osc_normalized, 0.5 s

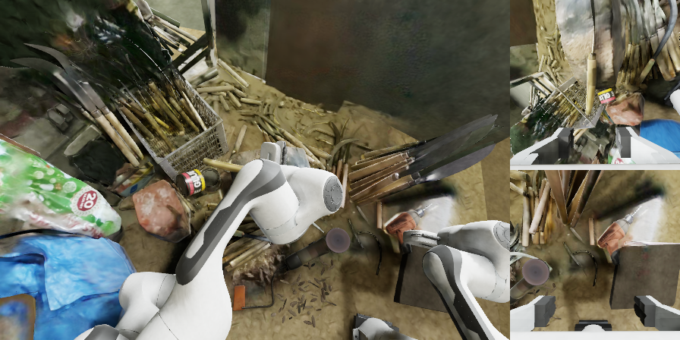R 337 -388 327, 3 0 -100, 0 -100 0, 78. L 369 200 498, 26 60 -75, -90 -13 -42, 43. Camera 126 148 1159, 37 8 -92, 24 -97 1

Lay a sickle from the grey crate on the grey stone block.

[0.000, 0.000, 0.000, 0.000, 0.000, 0.000, -1.00, 0.003, -0.002, 0.000, -0.006, 0.005, -0.001, -0.12]
